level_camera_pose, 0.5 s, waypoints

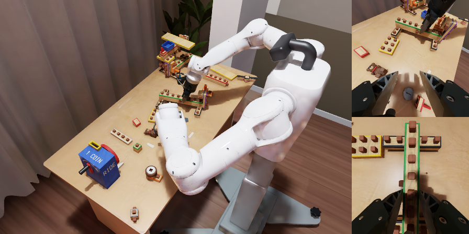R 46 993 1123, -26 96 7, 27 0 96, 31. L -16 934 875, 5 80 60, 99 -9 5, 49. Camera 1036, 0 71 70, 100 0 0
R511748531474596507527500596031 L496734469505580560599491505049

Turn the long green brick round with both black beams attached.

R511750531474596507527500596049 L496734469504580560599491505049
